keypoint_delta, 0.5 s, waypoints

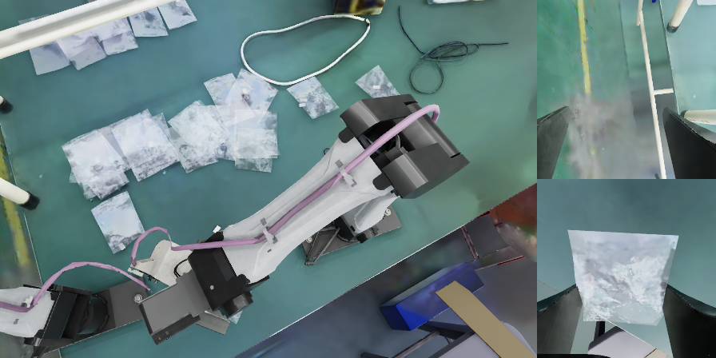R -69 656 43, -25 97 6, 35 3 94, 72. L -667 389 180, -29 54 79, 94 2 34, 87. Camera 709, 1 92 38, 100 -1 0

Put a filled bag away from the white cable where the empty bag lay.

R508526502506503512502496501 L500500500500500500500499500
